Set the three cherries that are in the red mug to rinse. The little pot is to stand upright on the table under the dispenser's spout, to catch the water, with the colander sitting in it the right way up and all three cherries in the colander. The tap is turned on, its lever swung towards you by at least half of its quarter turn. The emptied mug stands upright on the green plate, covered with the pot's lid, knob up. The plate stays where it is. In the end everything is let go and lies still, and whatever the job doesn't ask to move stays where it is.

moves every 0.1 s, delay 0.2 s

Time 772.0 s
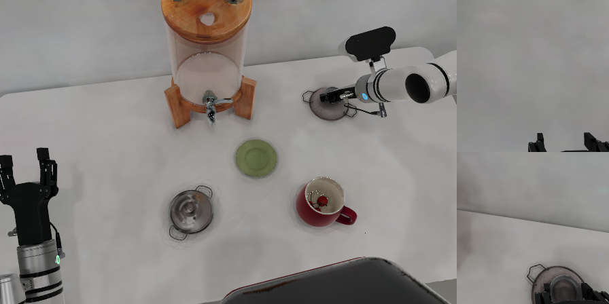C564 R562685378482585549594500534048e597589293 L417635315483463591597476508062e445620221

R499500500500499500460
R499500500500500500460
hold
hold
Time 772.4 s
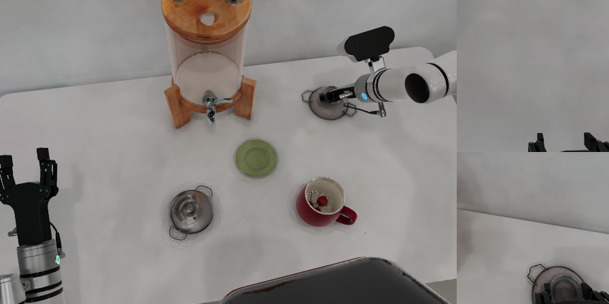C564 R562685378481585549594500535048e596589293 L417635315483463591597476508062e445620221

hold
hold
hold
R498486498500501502490
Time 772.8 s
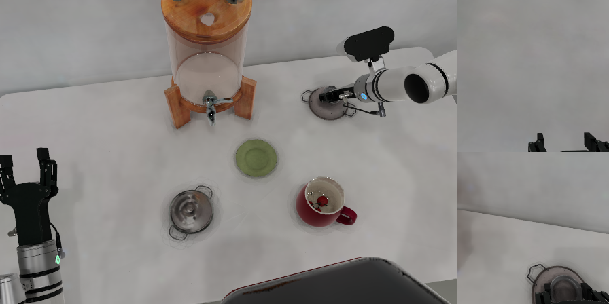C564 R561685378482585549594500535048e597588293 L417635315483463591597476508062e445620221

R496472495499501503490
R492464485497503510490 L520499497498507495468
R485464474495506519490 L539498495496515489468
R479467463493508525490 L552500488493520485479
R477470458492509528490 L559500487492522483495
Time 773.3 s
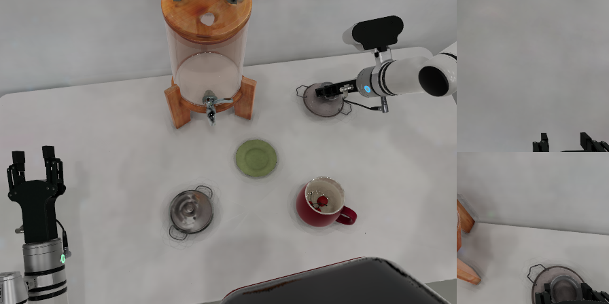C564 R555673373472584547594514532048e605584291 L424635316489465593596471501043e445620214

R474471457492509529490 L564499487492524483500
R474472457491510529490 L564498487492524483500e480488481
R473472457491510530490 L564497488492524483500e479489492
R473472457491510530490 L563497489492525483500
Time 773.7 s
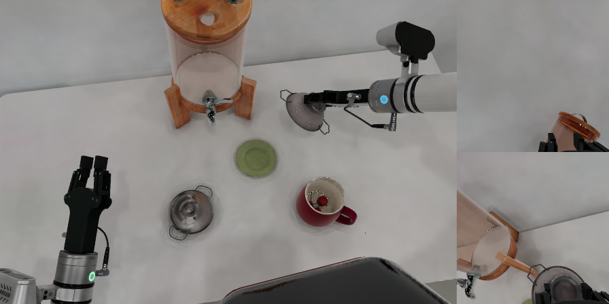C564 R544660355445572542583554517048e620584279 L451634312513474596580445474031e443617198

R471472455491510530490 L564497490493525483500
R469471455491510530490 L567496490493525483500
R470473458491510530490 L564495490494524484500
R472473462491509528490 L560495491494522485500
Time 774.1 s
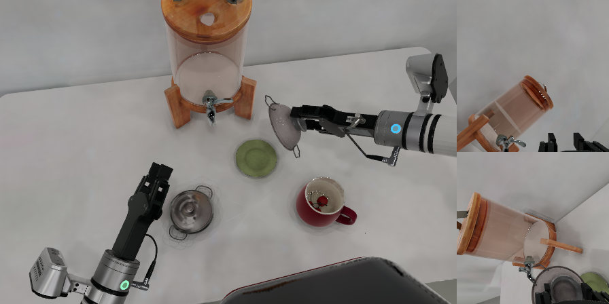C564 R532647337424549542554584499048e625593260 L478633308541477588548423458031e436614200

R479479470492507522490 L546496494496517488500
R485484478495505516490 L534495495498512491500
R493492490498503509490 L517498498499506496500
R498497497499501503490 L506498499
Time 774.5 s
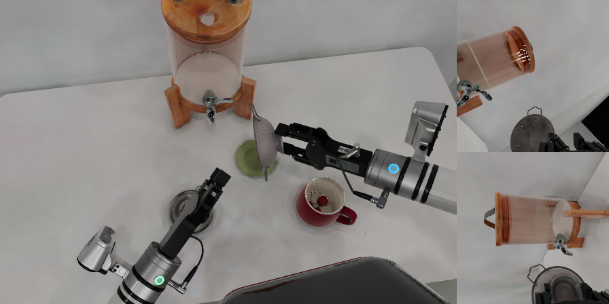C564 R522638323416527546522596484048e620604241 L500632306559472576519413454031e435616209

R502500501
hold
hold
hold
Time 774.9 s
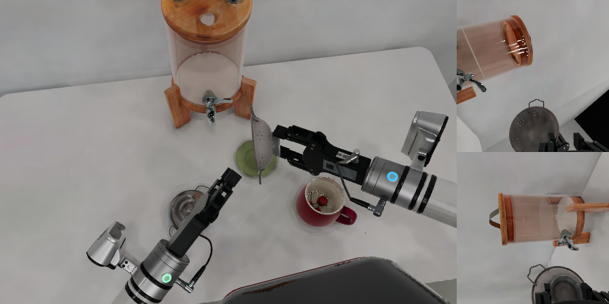C564 R521636321415523548516597482048e618607236 L503631305561471574515413454031e436616212

L507497511
L513493523500500501500
L516488524
L516490520
L515493514
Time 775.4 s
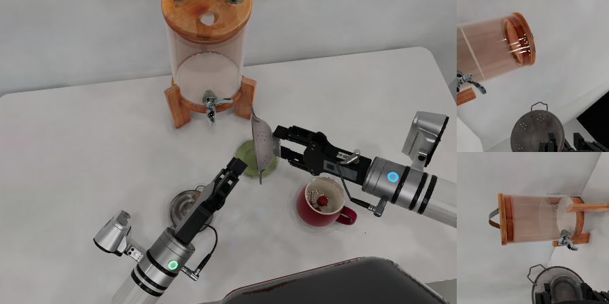C564 R521636321415523548517597482048e618607236 L506630311561472574516413454031e437617215

L514494510
L508496505500500501470
L503496502500500500470
L499499501500499500483
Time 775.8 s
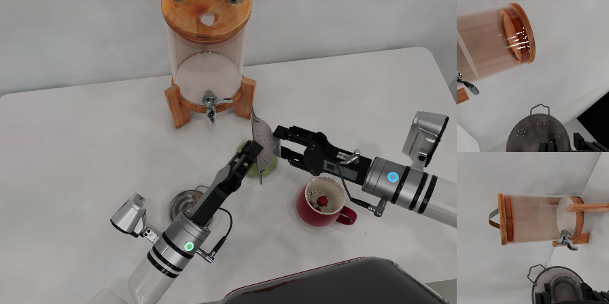C564 R521636321415523548517597482048e618607236 L511628316562473574516413454024e439618218

L499500501500499500493
L499500502500499500493
L499500502500500500493
L499500502
